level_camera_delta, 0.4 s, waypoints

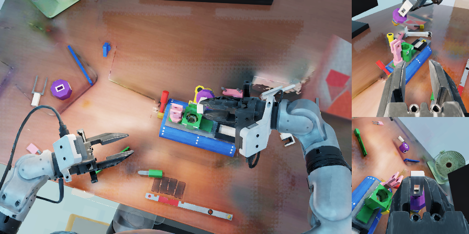R 55 777 197, -95 26 18, -4 -67 74, 16. L -94 803 133, 94 14 32, 33 -5 -94, 29. Camera 961, 0 97 23, 100 0 0

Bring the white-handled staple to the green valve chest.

R491508503446516530484 L499503498498499501501
